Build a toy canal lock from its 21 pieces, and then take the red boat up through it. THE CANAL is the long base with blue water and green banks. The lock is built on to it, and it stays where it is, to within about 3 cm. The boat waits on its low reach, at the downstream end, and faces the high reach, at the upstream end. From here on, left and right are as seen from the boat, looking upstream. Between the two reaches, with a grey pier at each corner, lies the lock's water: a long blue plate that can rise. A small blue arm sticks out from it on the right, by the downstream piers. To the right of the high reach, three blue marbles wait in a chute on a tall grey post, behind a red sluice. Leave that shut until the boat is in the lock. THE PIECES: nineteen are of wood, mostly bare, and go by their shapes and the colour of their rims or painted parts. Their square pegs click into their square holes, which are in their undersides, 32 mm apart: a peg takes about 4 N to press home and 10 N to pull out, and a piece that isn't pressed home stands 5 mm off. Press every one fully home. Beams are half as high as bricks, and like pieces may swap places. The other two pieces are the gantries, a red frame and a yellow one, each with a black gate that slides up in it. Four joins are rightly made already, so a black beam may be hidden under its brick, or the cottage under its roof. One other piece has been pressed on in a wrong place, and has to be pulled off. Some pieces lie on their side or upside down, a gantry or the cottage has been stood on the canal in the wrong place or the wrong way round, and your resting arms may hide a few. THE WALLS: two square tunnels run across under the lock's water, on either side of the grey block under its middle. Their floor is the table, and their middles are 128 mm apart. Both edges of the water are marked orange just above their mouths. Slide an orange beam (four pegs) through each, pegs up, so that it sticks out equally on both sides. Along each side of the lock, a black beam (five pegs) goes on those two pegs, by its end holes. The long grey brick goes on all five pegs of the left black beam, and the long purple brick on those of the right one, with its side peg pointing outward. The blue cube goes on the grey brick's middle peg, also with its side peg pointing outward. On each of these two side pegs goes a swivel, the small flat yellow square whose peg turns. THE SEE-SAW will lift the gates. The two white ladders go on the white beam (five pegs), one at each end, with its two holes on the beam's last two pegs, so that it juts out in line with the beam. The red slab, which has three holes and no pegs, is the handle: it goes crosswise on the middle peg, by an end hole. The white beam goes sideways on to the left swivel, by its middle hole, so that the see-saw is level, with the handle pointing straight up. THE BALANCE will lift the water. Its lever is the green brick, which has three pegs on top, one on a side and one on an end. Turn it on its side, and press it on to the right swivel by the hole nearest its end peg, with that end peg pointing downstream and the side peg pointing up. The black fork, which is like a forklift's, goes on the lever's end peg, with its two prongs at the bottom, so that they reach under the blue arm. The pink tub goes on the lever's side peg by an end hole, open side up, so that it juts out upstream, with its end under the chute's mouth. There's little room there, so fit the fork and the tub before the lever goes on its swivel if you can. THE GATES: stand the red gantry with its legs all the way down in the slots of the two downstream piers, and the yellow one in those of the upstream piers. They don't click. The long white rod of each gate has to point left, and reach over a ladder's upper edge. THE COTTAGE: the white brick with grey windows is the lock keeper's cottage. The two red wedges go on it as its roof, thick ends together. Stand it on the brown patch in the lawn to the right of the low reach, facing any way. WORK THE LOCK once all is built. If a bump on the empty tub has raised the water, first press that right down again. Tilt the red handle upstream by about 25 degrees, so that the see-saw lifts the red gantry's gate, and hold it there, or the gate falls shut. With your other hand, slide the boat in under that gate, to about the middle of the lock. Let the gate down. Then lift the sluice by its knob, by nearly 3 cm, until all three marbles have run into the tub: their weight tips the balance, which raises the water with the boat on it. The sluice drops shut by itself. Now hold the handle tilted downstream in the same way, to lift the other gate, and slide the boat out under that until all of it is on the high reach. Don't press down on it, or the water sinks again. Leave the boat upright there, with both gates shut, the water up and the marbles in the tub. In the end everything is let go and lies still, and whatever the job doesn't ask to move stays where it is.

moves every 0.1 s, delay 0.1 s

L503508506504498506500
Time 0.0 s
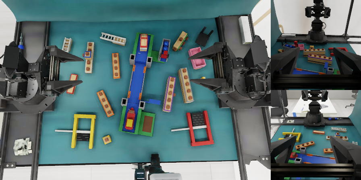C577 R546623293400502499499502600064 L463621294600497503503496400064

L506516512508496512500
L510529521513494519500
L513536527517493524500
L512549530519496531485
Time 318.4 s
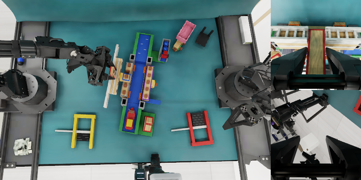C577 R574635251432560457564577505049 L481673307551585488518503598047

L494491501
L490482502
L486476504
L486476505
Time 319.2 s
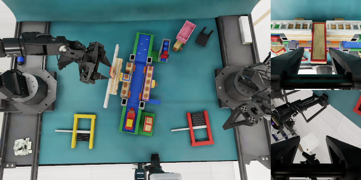C577 R574635251432560457564577505049 L476665306550586487519503598047

L498496505
L499496505
L499498504
L499499503
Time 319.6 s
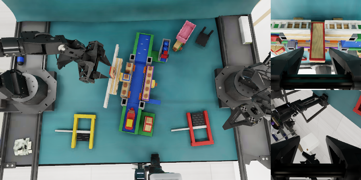C577 R574635251432560457564577505049 L475664307551585488518503598047

hold
hold
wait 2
R491502507501506498500
R482503514502512496500
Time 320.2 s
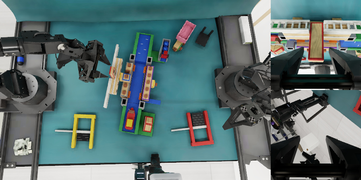C577 R573636252432561460565576504049 L475664308551585488518503598047

R471504525503520494500
R467505531504524492500
R464507541504530489474
R463509548504533487474
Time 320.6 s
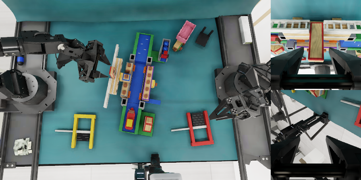C577 R561639264431571485572568487032 L475664308551585488518503598047

R465510556502536485485
R468511561501537485500
R474512564500537485500
R479513566499537485500
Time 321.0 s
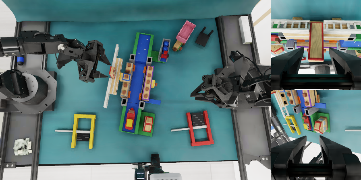C577 R551644283443581512572556460023 L475664308551585488518503598047

R486514568497537486500
R491515570496537486500
R498515570495537486500
R504515571494537487500
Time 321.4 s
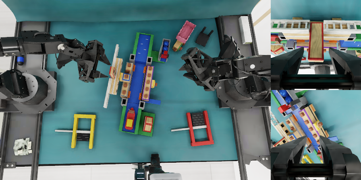C577 R547651308469591529557542429023 L475664308551585488518503598047

R511516569493536488500
R516516568492536489500
R523517566491536489500
R527517564490535490500
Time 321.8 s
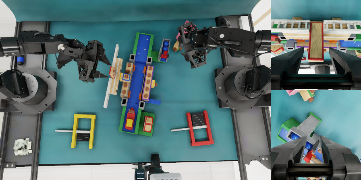C577 R552658333498596528527528408023 L475664308551585488518503598047

R533517560489535492500
R538517557489534492500
R543517553489534493500
R546518550489534494500
